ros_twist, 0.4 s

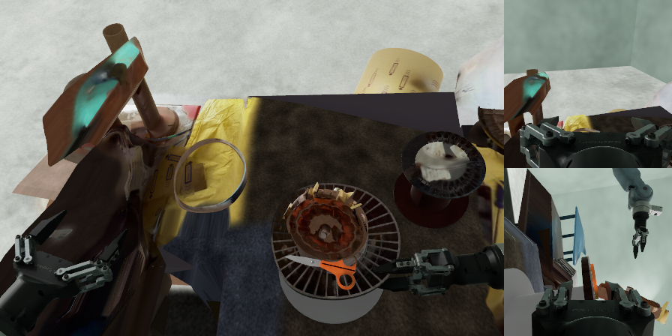R 428 -86 163, -14 99 -1, 17 3 99, 49. L 421 326 373, 92 -26 -29, -27 -96 0, 104. Camera 159 -2 925, 53 17 -83, 9 -99 -14

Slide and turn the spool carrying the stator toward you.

right_twist: {linear: {x: -0.131, y: 0.001, z: 0.040}, angular: {x: -0.01, y: 0.00, z: -0.20}}
right_gripper: {position: 0.050}
left_twist: {linear: {x: 0.000, y: 0.000, z: 0.000}, angular: {x: 0.00, y: 0.00, z: 0.00}}
left_gripper: {position: 0.104}
